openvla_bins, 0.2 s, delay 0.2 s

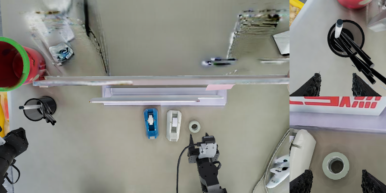R 205 152 872, -5 -77 64, 100 -8 -1, 57. L -421 124 761, -12 -44 89, 83 -54 -15, 37. Camera 946, -5 11 -99

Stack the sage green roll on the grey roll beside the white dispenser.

128 137 117 141 124 125 158 128 128 128 128 128 128 104
